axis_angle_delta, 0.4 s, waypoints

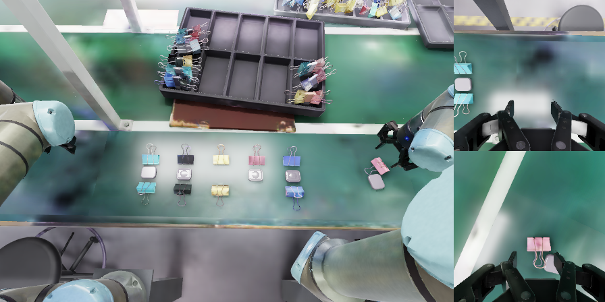R 405 -455 72, 2 -3 -100, -91 -43 -1, 65. L 376 487 142, 0 0 -100, 0 100 0, 65. Camera 81 18 777, 43 1 -90, 2 -100 0

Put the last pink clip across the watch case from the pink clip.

right position: -0.7 -1.0 0.0; rotation: -0.03 -0.01 -1.00 1.1; gripper: 6.5
left position: 0.0 0.0 0.0; rotation: 0.96 -0.26 -0.06 0.1; gripper: 6.5
